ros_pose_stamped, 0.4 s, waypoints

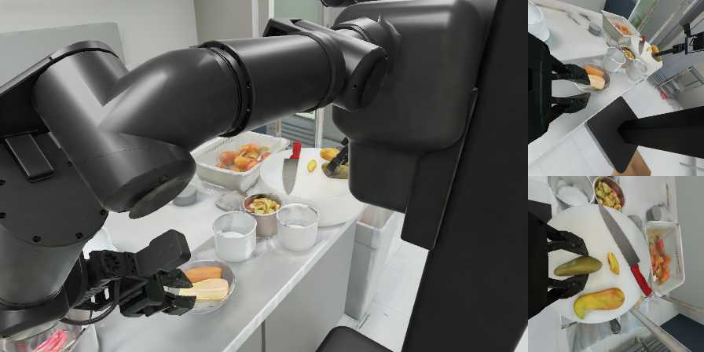R 231 -291 132, 50 -1 -86, -5 -100 -2, 43. L 203 360 145, 4 -69 -72, -80 41 -44, 21. Camera -227 663 685, 54 -69 -48, -79 -61 -1
right_pose: {position: {x: 0.2311, y: -0.2906, z: 0.1320}, orientation: {x: -0.965, y: 0.029, z: -0.260, w: 0.000}}
right_gripper: {position: 0.0435}
left_pose: {position: {x: 0.2034, y: 0.3601, z: 0.1448}, orientation: {x: 0.424, y: -0.825, z: 0.343, w: 0.150}}
left_gripper: {position: 0.0206}

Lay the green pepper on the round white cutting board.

right_pose: {position: {x: 0.2333, y: -0.2916, z: 0.1321}, orientation: {x: -0.965, y: 0.029, z: -0.263, w: 0.000}}
right_gripper: {position: 0.0371}
left_pose: {position: {x: 0.2036, y: 0.3603, z: 0.1448}, orientation: {x: 0.424, y: -0.825, z: 0.343, w: 0.150}}
left_gripper: {position: 0.0208}
